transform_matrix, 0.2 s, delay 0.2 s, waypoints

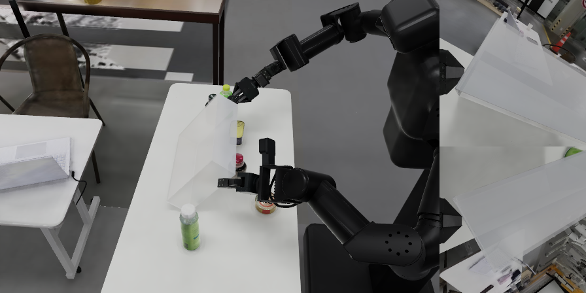R 543 -216 194, 74 44 -51, 67 -38 64, 0. L 523 151 189, 81 -33 -48, -58 -45 -68, 0. Camera 461 865 1050, 7 -71 -70, -99 -10 0
right matrix: -0.084 0.669 0.739 0.543 0.813 -0.383 0.439 -0.216 0.576 0.638 -0.511 0.194; gripper: 0.000
left matrix: -0.016 -0.581 0.814 0.523 -0.830 -0.446 -0.335 0.151 0.558 -0.680 -0.476 0.189; gripper: 0.000

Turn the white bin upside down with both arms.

right matrix: -0.114 0.704 0.701 0.535 0.860 -0.284 0.425 -0.212 0.498 0.651 -0.573 0.184
left matrix: -0.064 -0.623 0.779 0.518 -0.867 -0.353 -0.353 0.131 0.495 -0.698 -0.518 0.184
